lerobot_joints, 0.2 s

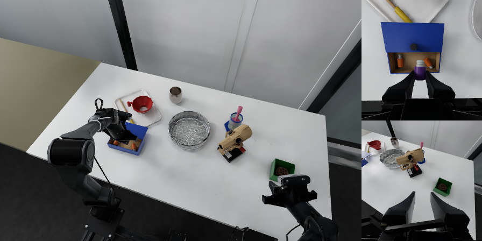R joints -38 49 -29 53 62 -85, 225 -279 210, 70 31 -65, 41 -91 0, 34. L joints 17 90 -47 -6 47 20, 265 356 84, 10 -2 -100, 1 -100 2, 26. Camera -109 -50 928, 55 19 -82, 33 -95 -1
{"right_j1.pos": -37.9, "right_j2.pos": 48.6, "right_j3.pos": -29.1, "right_j4.pos": 53.2, "right_j5.pos": 61.5, "right_j6.pos": -84.5, "right_grip.pos": 34, "left_j1.pos": 17.2, "left_j2.pos": 89.6, "left_j3.pos": -47.4, "left_j4.pos": -6.4, "left_j5.pos": 47.1, "left_j6.pos": 19.8, "left_grip.pos": 26}

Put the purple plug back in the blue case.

{"right_j1.pos": -37.9, "right_j2.pos": 48.6, "right_j3.pos": -29.1, "right_j4.pos": 53.2, "right_j5.pos": 61.5, "right_j6.pos": -84.5, "right_grip.pos": 34, "left_j1.pos": 18.9, "left_j2.pos": 91.9, "left_j3.pos": -49.2, "left_j4.pos": -5.2, "left_j5.pos": 47.6, "left_j6.pos": 20.4, "left_grip.pos": 15}
